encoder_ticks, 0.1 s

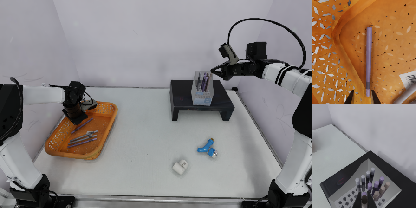R joints 4 108 97 -20 -42 -22, 516 -259 291, 60 70 -40, 76 -65 0, 7. L joints -5 101 64 -37 -15 34, 373 415 65, 29 24 -93, -54 -76 -36, 22. Camera -169 10 668, 75 1 -66, 2 -100 1
2088,3274,3149,1816,1574,1796,7,1996,3199,2782,1628,1883,2434,22

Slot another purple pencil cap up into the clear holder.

2088,3296,3151,1813,1573,1796,0,1996,3231,2739,1745,1887,2445,20
